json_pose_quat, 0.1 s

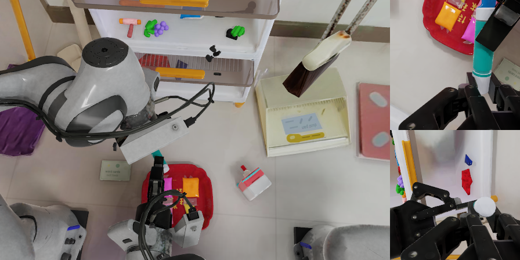R 167 80 225, 94 4 -33, -33 7 -94, 20. L 220 108 211, -13 -9 -99, -54 84 -1, 22. Camera -2 -17 973, 33 2 -94, 7 -100 0
{"right": {"position": [0.167, 0.080, 0.225], "rotation": [0.435, -0.564, 0.589, -0.381], "gripper": 0.020}, "left": {"position": [0.220, 0.108, 0.211], "rotation": [0.074, 0.280, -0.957, 0.026], "gripper": 0.022}}

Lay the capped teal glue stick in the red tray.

{"right": {"position": [0.179, 0.077, 0.226], "rotation": [0.433, -0.554, 0.598, -0.384], "gripper": 0.000}, "left": {"position": [0.210, 0.100, 0.211], "rotation": [0.074, 0.267, -0.961, 0.025], "gripper": 0.000}}
